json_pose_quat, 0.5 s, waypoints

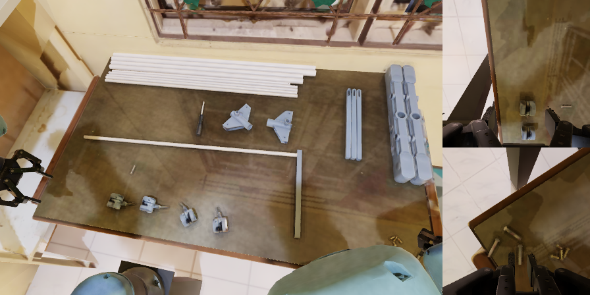R 242 -449 47, 0 0 -100, 54 84 0, 18. L 215 562 171, 0 -42 -91, 100 -2 1, 65. Camera 102 -15 811, 42 17 -89, 19 -98 -9
{"right": {"position": [0.242, -0.449, 0.047], "rotation": [0.002, 0.282, 0.959, -0.002], "gripper": 0.018}, "left": {"position": [0.215, 0.562, 0.171], "rotation": [0.154, 0.698, 0.682, -0.153], "gripper": 0.065}}

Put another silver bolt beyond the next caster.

{"right": {"position": [0.242, -0.449, 0.017], "rotation": [0.001, 0.278, 0.960, -0.002]}, "left": {"gripper": 0.066}}
